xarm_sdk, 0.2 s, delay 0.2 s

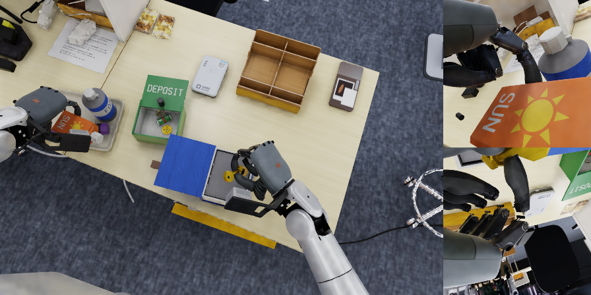R 358 9 136, -10 69 -72, 72 55 43, 6, tips 22 91 49, 6 129 125, -22 86 78, -43 102 81, -63 119 75. L 357 444 115, -2 0 -100, -99 12 2, 59, tips 20 -57 57, 16 -155 141, -18 -102 59, -38 -117 64, -56 -130 67. Camera 195 -10 851, 28 9 -96, 29 -96 0
right.set_servo_cartesian([357.6, 9.3, 136.0, 149.3, -33.6, 145.5])
right.set_gripper_position(48)
right.move_thumb(21.6, 90.9, 49.4)
right.move_index(5.8, 129.4, 125.0)
right.move_middle(-22.4, 86.4, 78.1)
right.move_ring(-43.2, 102.1, 81.5)
right.move_little(-62.8, 119.4, 75.3)
left.set_servo_cartesian([356.7, 443.8, 115.2, 179.1, 0.2, -96.7])
left.set_gripper_position(496)
left.move_thumb(19.6, -57.5, 56.7)
left.move_index(16.5, -154.6, 141.4)
left.move_middle(-18.1, -101.7, 58.8)
left.move_ring(-37.5, -117.5, 63.6)
left.move_little(-55.5, -129.7, 67.3)

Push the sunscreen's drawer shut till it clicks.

right.set_servo_cartesian([362.8, 6.7, 142.2, 140.3, -55.0, 141.0])
right.set_gripper_position(0)
right.move_index(5.8, 129.3, 124.9)
left.set_servo_cartesian([396.2, 539.8, 83.3, 179.4, 3.9, -88.4])
left.set_gripper_position(109)
left.move_thumb(19.6, -57.4, 56.3)
left.move_index(16.5, -155.0, 141.4)
